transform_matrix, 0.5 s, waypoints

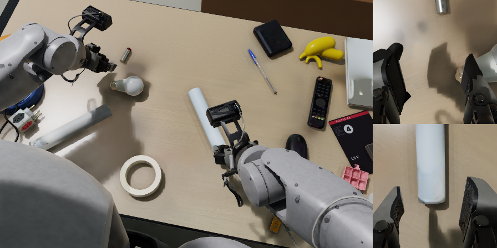R 325 -278 85, 50 28 -82, 50 -87 1, 55. L 513 82 69, 49 -19 -85, -35 -94 0, 52. Camera 36 -204 846, 40 4 -92, 16 -99 3
right matrix: 0.707 0.500 0.500 0.325 0.414 -0.866 0.282 -0.278 0.574 0.007 -0.819 0.085; gripper: 0.055
left matrix: 0.800 -0.352 0.486 0.513 -0.298 -0.936 -0.187 0.082 0.521 0.004 -0.854 0.069; gripper: 0.052

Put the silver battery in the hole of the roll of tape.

right matrix: 0.706 0.501 0.501 0.325 0.414 -0.865 0.282 -0.278 0.574 0.008 -0.819 0.085; gripper: 0.056
left matrix: 0.841 -0.231 0.489 0.584 -0.197 -0.973 -0.122 0.047 0.504 0.007 -0.864 0.061; gripper: 0.046
